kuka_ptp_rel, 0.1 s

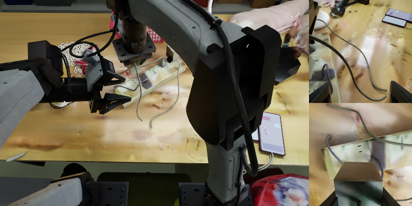R joints 34 118 114 -74 -1 8, 369 65 162, 16 13 -98, 44 -90 -5, 36. L joints 13 75 49 -50 63 74, 262 86 178, 30 -85 -43, -94 -34 0, 64. Camera 19 -5 559, 47 1 -88, 1 -100 0

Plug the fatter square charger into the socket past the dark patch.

R: PTP_REL {A1 -0.07, A2 -0.23, A3 -0.35, A4 0.31, A5 -0.20, A6 -0.08}
R: GRIP(0.0)
L: PTP_REL {A1 -0.03, A2 -0.05, A3 0.02, A4 0.04, A5 0.02, A6 0.12}
L: GRIP(65.1)
